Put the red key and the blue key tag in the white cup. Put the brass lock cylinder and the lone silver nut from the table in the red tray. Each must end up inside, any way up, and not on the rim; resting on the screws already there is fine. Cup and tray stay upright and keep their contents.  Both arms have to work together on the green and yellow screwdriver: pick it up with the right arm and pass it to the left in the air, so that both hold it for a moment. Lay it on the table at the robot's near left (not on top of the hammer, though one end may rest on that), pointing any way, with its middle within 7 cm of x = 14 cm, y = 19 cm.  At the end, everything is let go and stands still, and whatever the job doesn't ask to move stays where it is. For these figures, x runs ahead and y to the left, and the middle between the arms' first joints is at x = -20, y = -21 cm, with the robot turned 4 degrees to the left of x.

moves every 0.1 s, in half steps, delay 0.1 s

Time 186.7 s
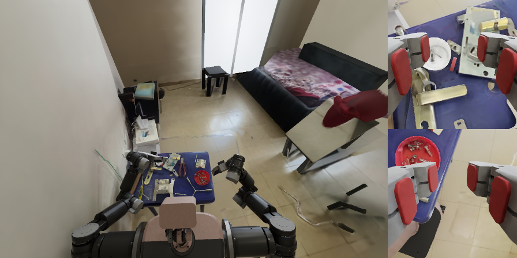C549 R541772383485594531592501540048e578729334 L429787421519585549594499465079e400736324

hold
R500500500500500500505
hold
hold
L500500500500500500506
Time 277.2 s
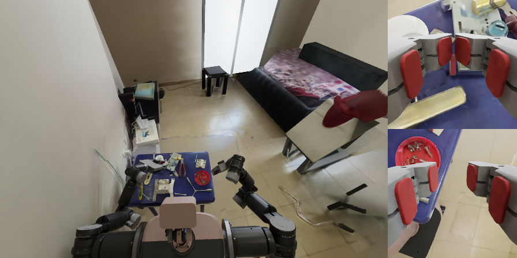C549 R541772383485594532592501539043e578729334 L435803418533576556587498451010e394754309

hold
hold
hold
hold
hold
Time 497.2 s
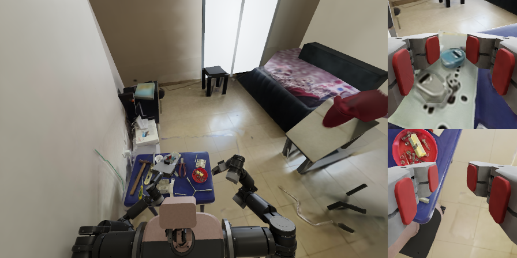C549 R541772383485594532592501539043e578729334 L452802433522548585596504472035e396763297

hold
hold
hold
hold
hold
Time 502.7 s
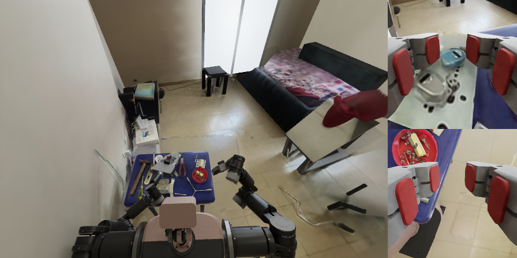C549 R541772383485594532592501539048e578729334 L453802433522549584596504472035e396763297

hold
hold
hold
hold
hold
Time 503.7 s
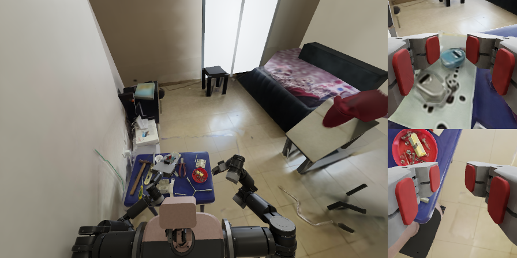C549 R541772383485594532592501539047e578729334 L453802433522549584596504472035e396763297

hold
hold
hold
R500500500500500500505
hold
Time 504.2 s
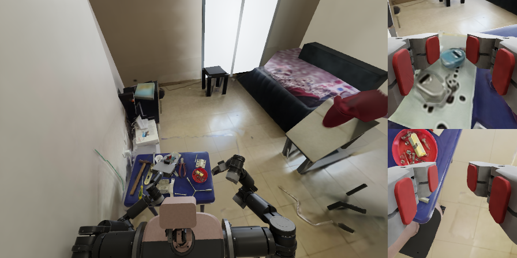C549 R541772383485594532592501539048e578729334 L453802433522549584596504472035e396763297

hold
R500502500500500500505
hold
hold
R500500500500500500505
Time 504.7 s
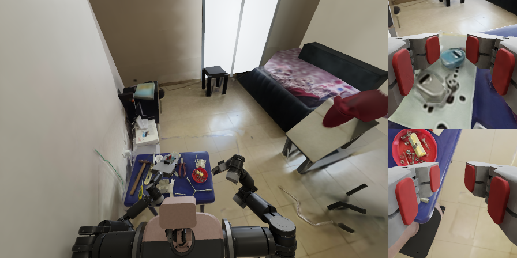C549 R541772383485594532592501539048e578729334 L453801433522549584596504472035e396763297

hold
hold
hold
hold
hold
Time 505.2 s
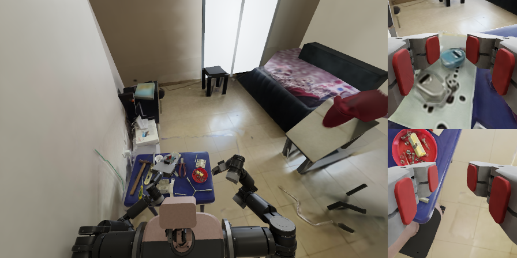C549 R541772383485594532592501539047e578729334 L453801433522549584596504472035e396763297

hold
R500500500500500500505
hold
hold
R500500500500500500505
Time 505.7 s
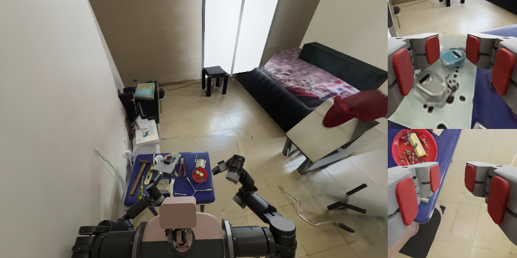C549 R541772383485594532592501539047e578729334 L453801433522549584596504472035e396763297

hold
hold
hold
hold
hold
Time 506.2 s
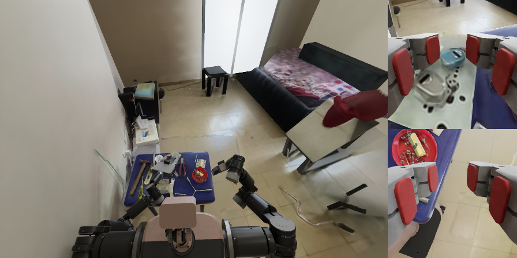C549 R541772383485594532592501539048e578729334 L453801433522549584596504472035e396763297

hold
R500500500500500500505
hold
hold
hold
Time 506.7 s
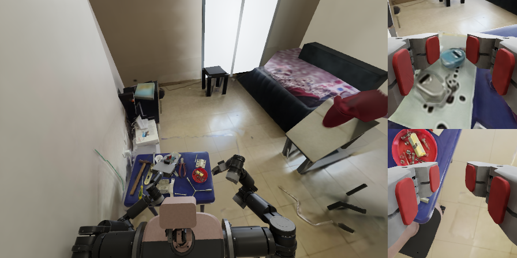C549 R541772383485594532592501539045e578729334 L453801433522549584596504472035e396763297

hold
hold
hold
R500500500500500500505
hold
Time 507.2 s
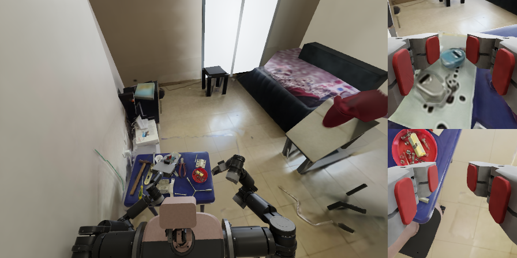C549 R541772383485594532592501539048e578729334 L453801433522549584596504472035e396763297

hold
hold
hold
hold
hold
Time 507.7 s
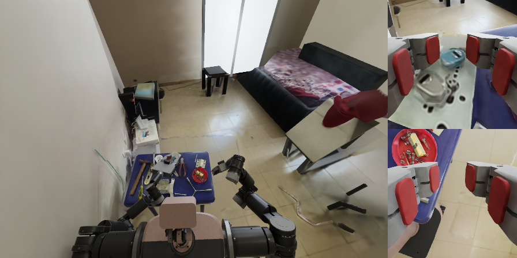C549 R541772383485594532592501539044e578729334 L453801433522549584596504472035e396763297

hold
hold
hold
R500500500500500500505
hold
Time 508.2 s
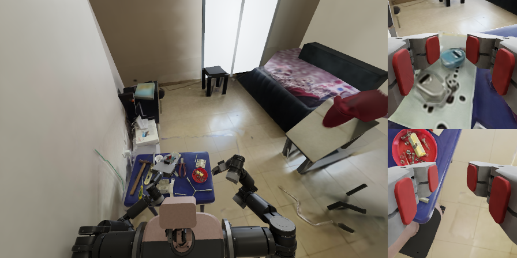C549 R541772383485594532592501539047e578729334 L453801433522549584596504472035e396763297

hold
R500498500500500500505
hold
hold
L500490500
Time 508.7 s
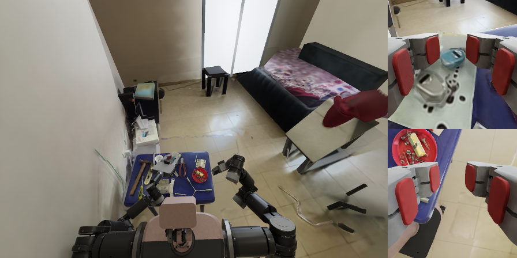C549 R541772383485594532592501539045e578729334 L453801433522549584596504472035e397763298

L500482500496498499500
L501462502492496500500
L501442502490494501500
L492444502487492500500
L480456502487492500500
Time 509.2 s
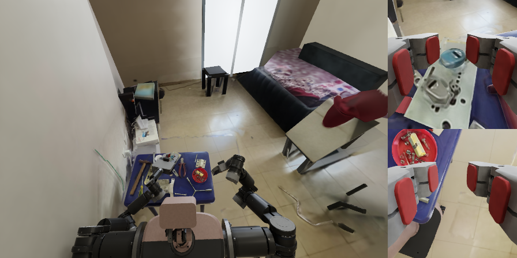C549 R541772383485594532592501539046e578729334 L451793432518557581597503477035e399758304

L459474502484490501500
R500500500500500500506 L442488503481488499500
L435492505481488499500
L432496504479488500500
L432496504479488500500
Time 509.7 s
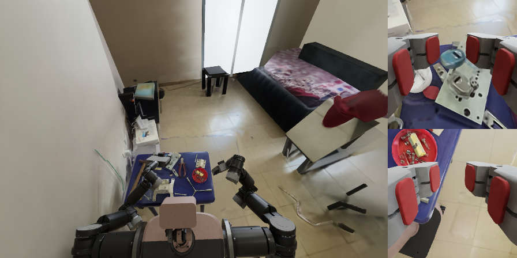C549 R541772383485594532592501539047e578729334 L436790432510570571599500487035e401749315

L430496504480488502500
L434498503482488501500
L440498503484488501500
R500500500500500500505 L463504503490494501500
L482508503496498499500
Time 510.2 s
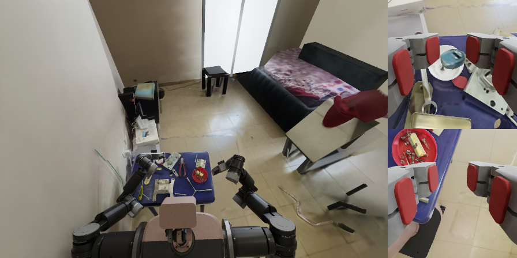C549 R541772383485594532592501539048e578729334 L423790432504580560600499495035e400739323

L494508500
R500500500500500500505
hold
hold
hold
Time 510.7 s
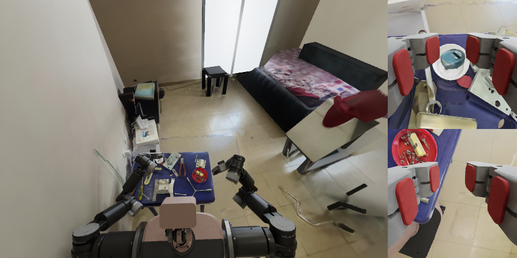C549 R541772383485594532592501539044e578729334 L421791432504581559600498496035e399738324

hold
hold
hold
R500500500500500500505
hold
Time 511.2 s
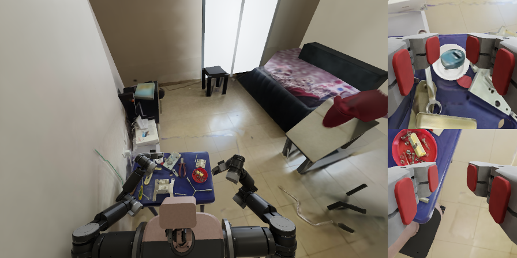C549 R541772383485594532592501539048e578729334 L421791432504581559600498496035e399738324

hold
hold
hold
hold
hold
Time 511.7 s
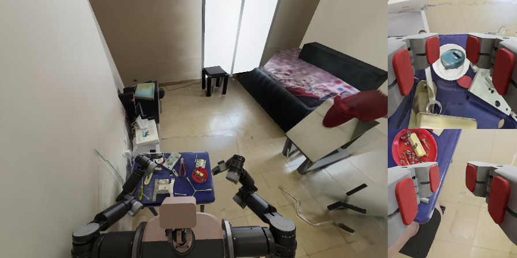C549 R541772383485594532592501539044e578729334 L421791432504581559600498496035e399738324

R500500500500500500505
hold
hold
R500500500500500500505
hold
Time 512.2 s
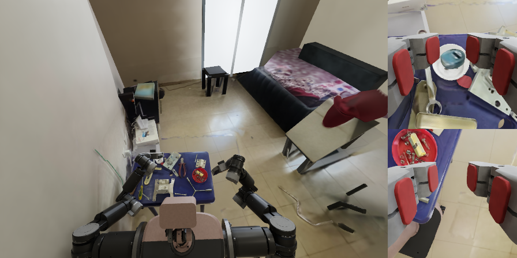C549 R541772383485594532592501539048e578729334 L421791432504581559600498496035e399738324

hold
hold
hold
hold
hold
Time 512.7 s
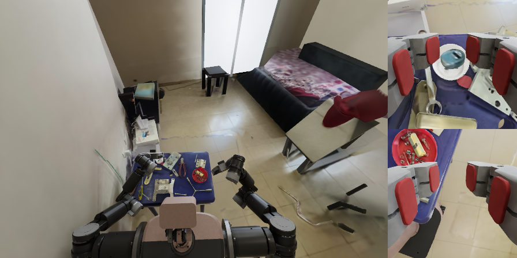C549 R541772383485594532592501539044e578729334 L421791432504581559600498496035e399738324

R500500500500500500505
hold
hold
R500500500500500500506
hold
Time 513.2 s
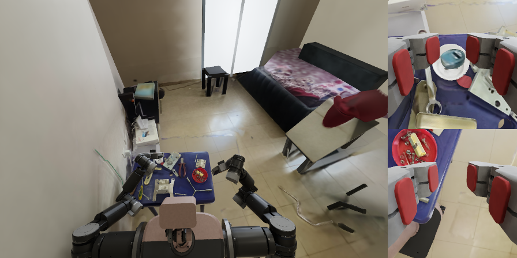C549 R541772383485594532592501539048e578729334 L421791432504581559600498496035e399738324

hold
hold
hold
hold
hold
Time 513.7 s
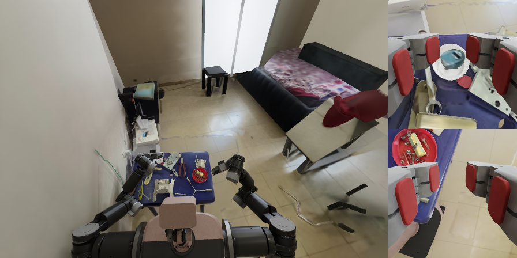C549 R541772383485594532592501539045e578729334 L421791432504581559600498496035e399738324

hold
hold
hold
R500502500500500500505
hold
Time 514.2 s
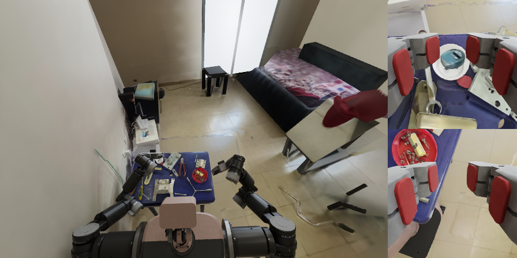C549 R541772383485594532592501539048e578729334 L421791432504581559600498496035e399738324

L499512502
L497524505
L495524504
L497518503
L498510501
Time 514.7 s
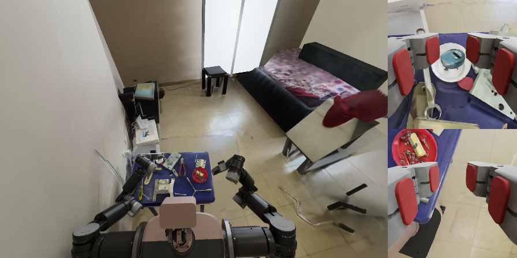C549 R541772383485594532592501539044e578729334 L421795433504581559600498496035e398739323

R500500500500500500505
hold
hold
hold
hold
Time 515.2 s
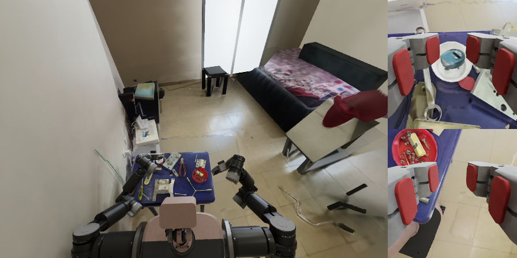C549 R541772383485594532592501539048e578729334 L421796433504581558600498496035e398739323

hold
hold
hold
hold
hold
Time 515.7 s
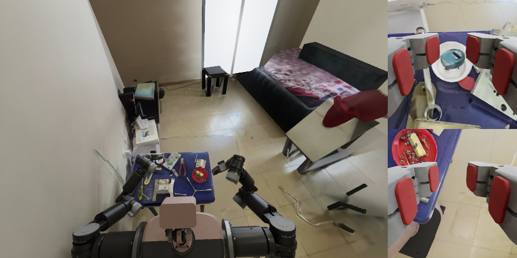C549 R541772383485594532592501539045e578729334 L421796433504581558600498496035e398739323

R500500500500500500505
hold
hold
L501498502500500500519
L501496502500500500519
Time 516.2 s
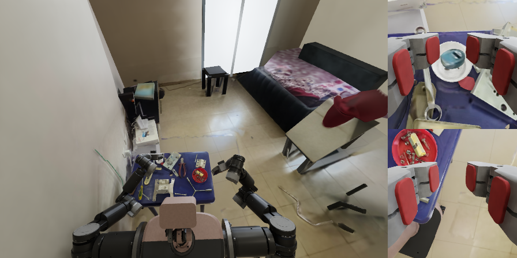C549 R541772383485594532592501539048e578729334 L421796433504581558600498496048e398739323

hold
hold
R500500500500500500506
hold
hold
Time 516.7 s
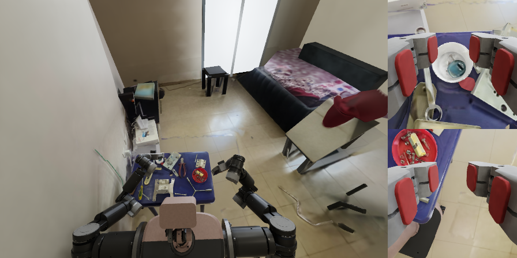C549 R541772383485594532592501539043e578729334 L421795434504581559600498496053e398739323

R500500500500500500505
hold
L500500500500500500505
R500500500500500500505
hold
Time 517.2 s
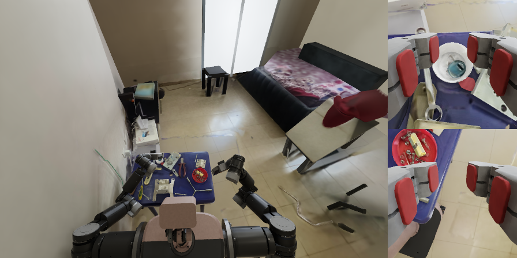C549 R541772383485594532592501539048e578729334 L421795434504581559600498496048e398739323

L500500500500500500505
hold
hold
hold
hold
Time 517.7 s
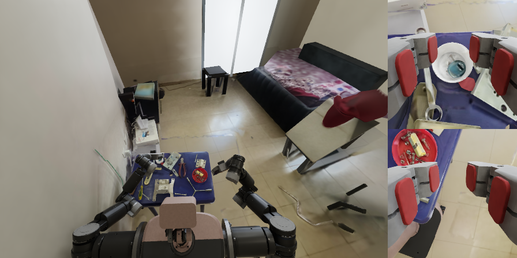C549 R541772383485594532592501539043e578729334 L421795434504581559600498496046e398739323

R500500500500500500505
hold
hold
hold
hold
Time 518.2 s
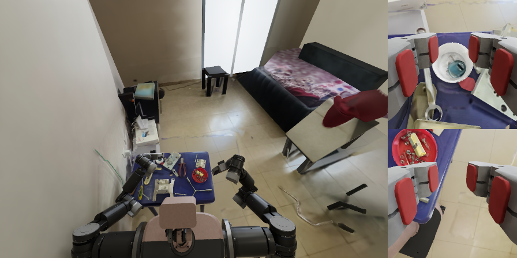C549 R541772383485594532592501539048e578729334 L421795434504581559600498496052e398739323

hold
hold
R500500500500500500505
hold
L500500500500500500505
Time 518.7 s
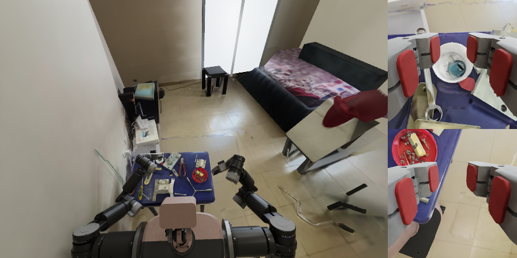C549 R541772383485594532592501539045e578729334 L421795434504581559600498496049e398739323

R500500500500500500505
hold
L500500500500500500505
hold
hold
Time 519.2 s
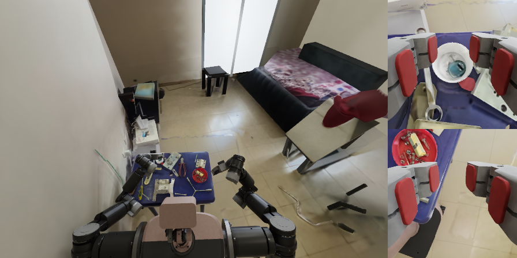C549 R541772383485594532592501539048e578729334 L421795434504581559600498496045e398739323

hold
hold
R500498500500500500505
hold
hold
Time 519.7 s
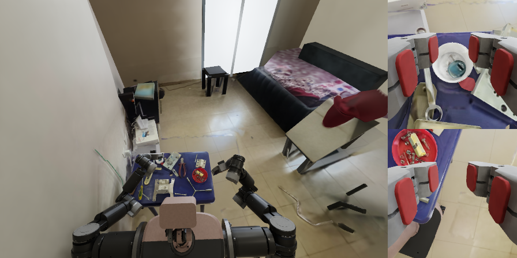C549 R541772383485594532592501539043e578729334 L421795434504581559600498496053e398739323

hold
hold
hold
hold
R500500500500500500506 L500500500500500500505
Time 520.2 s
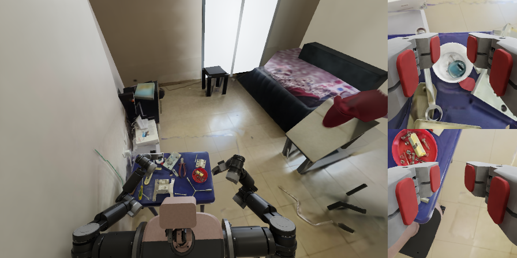C549 R541772383485594532592501539048e578729334 L421795434504581559600498496051e398739323

hold
hold
hold
hold
hold
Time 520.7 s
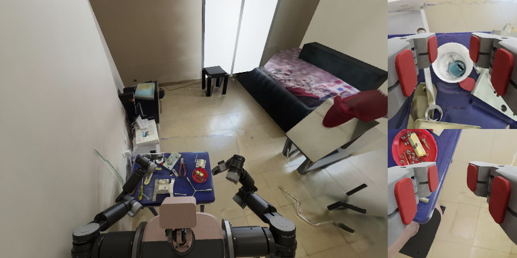C549 R541772383485594532592501539044e578729334 L421795434504581559600498496046e398739323

L500500500501500502505
hold
hold
L498500501500500500506
hold
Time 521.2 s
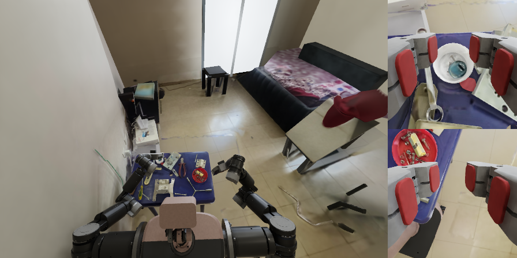C549 R541772383485594532592501539049e578729334 L420795434503581559600499496052e398739323

hold
L499500498500500500507
R500500500500500500505
hold
L500500500500500500506
